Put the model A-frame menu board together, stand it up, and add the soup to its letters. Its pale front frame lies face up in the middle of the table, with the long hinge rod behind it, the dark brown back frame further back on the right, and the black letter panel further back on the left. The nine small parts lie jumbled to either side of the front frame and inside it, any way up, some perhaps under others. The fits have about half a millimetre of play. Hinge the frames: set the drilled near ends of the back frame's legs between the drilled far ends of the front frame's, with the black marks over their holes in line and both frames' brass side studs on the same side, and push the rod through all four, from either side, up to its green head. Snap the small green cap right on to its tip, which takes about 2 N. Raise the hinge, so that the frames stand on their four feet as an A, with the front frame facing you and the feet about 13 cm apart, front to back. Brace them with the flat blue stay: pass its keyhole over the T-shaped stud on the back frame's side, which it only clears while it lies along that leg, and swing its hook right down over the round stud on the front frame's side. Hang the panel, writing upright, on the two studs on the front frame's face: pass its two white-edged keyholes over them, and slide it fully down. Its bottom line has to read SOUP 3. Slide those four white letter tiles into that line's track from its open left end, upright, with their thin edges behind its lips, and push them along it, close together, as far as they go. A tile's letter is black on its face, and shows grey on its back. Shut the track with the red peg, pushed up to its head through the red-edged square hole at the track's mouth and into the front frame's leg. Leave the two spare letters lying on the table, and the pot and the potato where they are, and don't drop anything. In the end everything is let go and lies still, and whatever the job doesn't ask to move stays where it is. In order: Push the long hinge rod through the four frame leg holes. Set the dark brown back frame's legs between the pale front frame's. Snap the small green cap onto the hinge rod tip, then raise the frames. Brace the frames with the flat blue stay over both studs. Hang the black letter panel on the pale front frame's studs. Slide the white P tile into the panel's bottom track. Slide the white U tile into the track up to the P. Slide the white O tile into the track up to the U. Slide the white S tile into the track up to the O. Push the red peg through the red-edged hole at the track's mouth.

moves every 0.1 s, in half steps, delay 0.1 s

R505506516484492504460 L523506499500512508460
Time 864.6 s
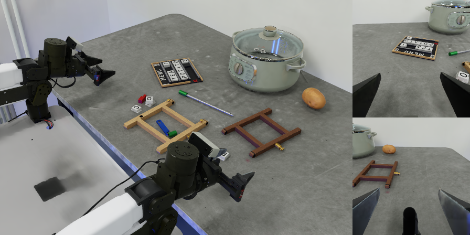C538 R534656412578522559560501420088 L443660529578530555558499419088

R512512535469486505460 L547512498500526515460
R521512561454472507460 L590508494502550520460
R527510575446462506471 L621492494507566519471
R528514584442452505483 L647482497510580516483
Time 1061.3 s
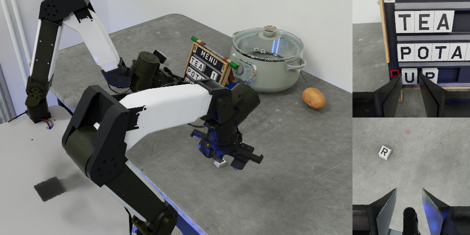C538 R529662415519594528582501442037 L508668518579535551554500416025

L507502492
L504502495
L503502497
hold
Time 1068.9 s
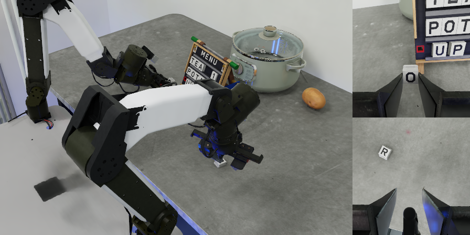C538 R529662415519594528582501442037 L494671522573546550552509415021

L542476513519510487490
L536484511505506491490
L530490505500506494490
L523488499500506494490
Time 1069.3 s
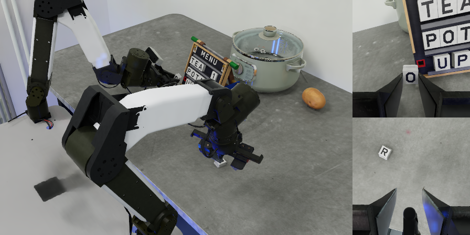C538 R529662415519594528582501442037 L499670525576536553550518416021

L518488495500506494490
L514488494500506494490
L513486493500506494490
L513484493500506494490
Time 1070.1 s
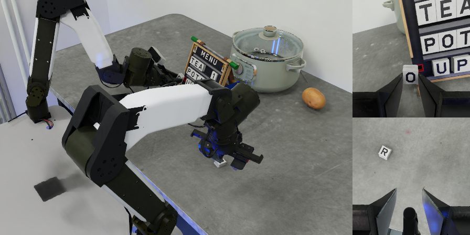C538 R529662415519594528582501442037 L502669525578536552549517414021

L502492501
L502496501
hold
hold
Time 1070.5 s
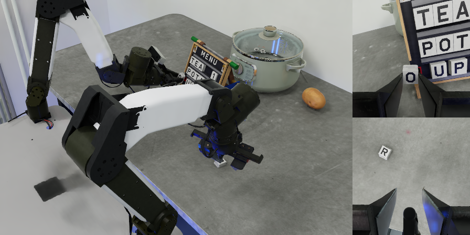C538 R529662415519594528582501442037 L502668525579535551548517414021

hold
hold
L502500501500500500509
L504502499
L505504497497500501500
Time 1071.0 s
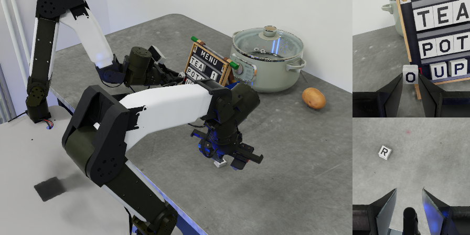C538 R529662415519594528582501442037 L502668525579534551549516414021

L505504497
L503504497
L501506498
L501506498
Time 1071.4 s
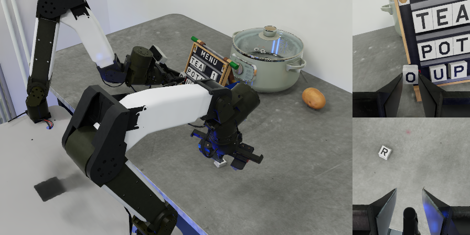C538 R529662415519594528582501442037 L503668525579534551548516414022

L501506498
L502506494
L505506489
L507500490
L508494494
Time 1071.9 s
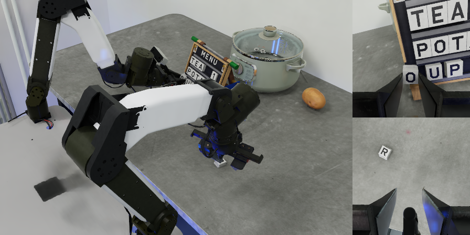C538 R529662415519594528582501442037 L504669524579535550548516414022

L505492497495496496500
L508492494490496493500
L507494492485494489500
L508496488483494488500
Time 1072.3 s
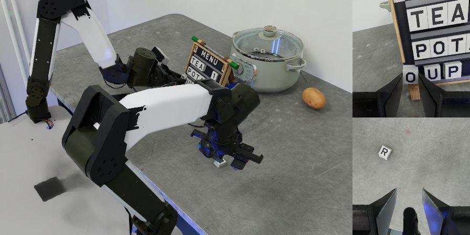C538 R529662415519594528582501442037 L504669523578536552551513415022

L507498485485496489500
L503502490488496490500
L502500494492498493500
L501500496494498494500
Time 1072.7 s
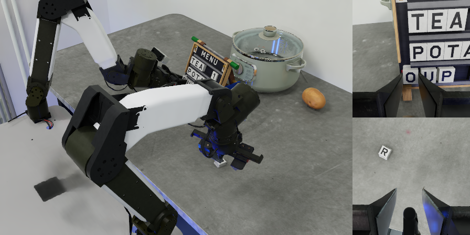C538 R529662415519594528582501442037 L506668521578536551553503415022

hold
hold
hold
hold
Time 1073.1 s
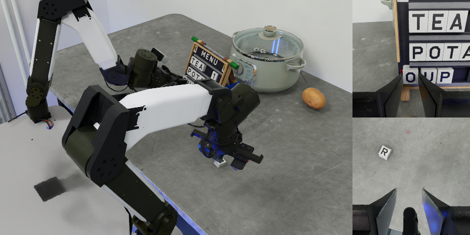C538 R529662415519594528582501442037 L506668521579536550554499416022

L500500500500500500514
hold
L500502500500500500496
L500502500500500500491
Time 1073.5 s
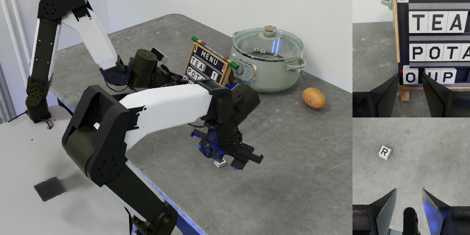C538 R529662415519594528582501442037 L506668521579535550554499416032

L500502500500500500495
hold
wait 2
L504500493
L508500488499500502500
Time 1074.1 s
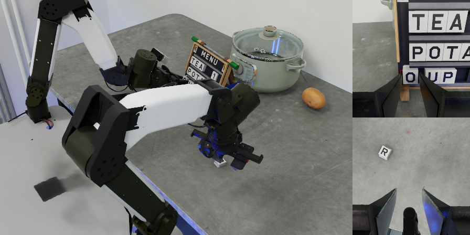C538 R529662415519594528582501442037 L506668521579535550554499416025

L507498490
L507498492
L507498490
L510498488499500502500
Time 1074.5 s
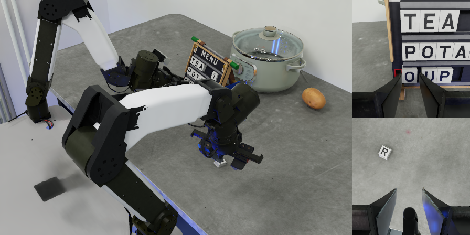C538 R529662415519594528582501442037 L507668519579536550554499416025

L507500490
L507500492
L506500495
L505500497
